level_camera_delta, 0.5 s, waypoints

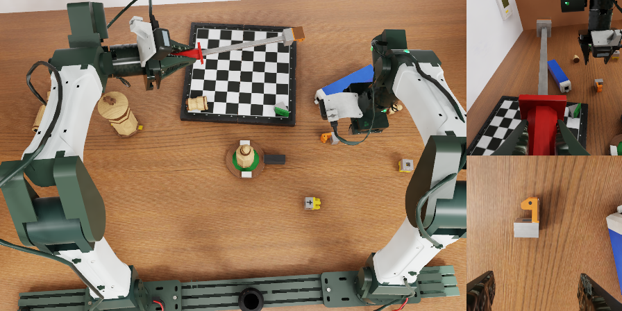R 252 807 362, -18 98 5, -14 -7 99, 56. L -93 635 422, 94 23 24, 20 19 -96, 20. Camera 895, -1 94 33, 100 1 0

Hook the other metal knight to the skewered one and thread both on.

R496530490492500500499 L500500500500500500480
